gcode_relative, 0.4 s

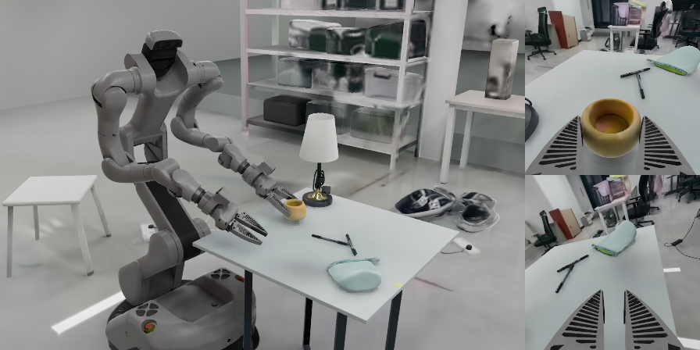R 528 -4 73, 75 43 -50, 31 -90 -31, 34. L 418 281 58, 80 28 -53, 33 -95 -1, 100. Base. Camera 1603 -1049 845, -67 66 -34, 70 71 0

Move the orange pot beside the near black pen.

T1 G91 G1 X0.0 Y0.0 Z0.0 A0.0 B0.0 C0.0 S35.8
T2 G91 G1 X23.2 Y4.1 Z0.1 A0.1 B0.0 C0.1 S59.5
